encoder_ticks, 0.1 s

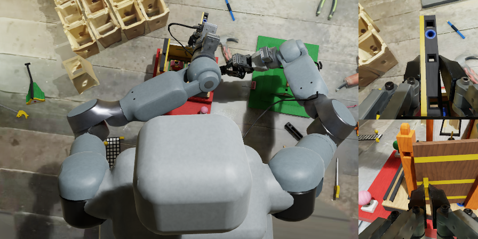R joints -32 57 -22 43 23 30 -72, 425 -126 147, -5 87 -48, 100 6 0, 6. L joints 29 -79 38 -95 -71 37 -74, 530 -77 303, 73 -5 -68, -24 -95 -19, 21. Camera 13 18 1544, 17 -1 -99, -3 -100 0
1689,2700,1797,2537,2315,2389,1226,6,2383,1145,2476,971,1236,2471,1209,21

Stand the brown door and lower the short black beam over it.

1689,2700,1797,2537,2315,2389,1226,0,2338,1130,2501,1005,1177,2396,1218,0
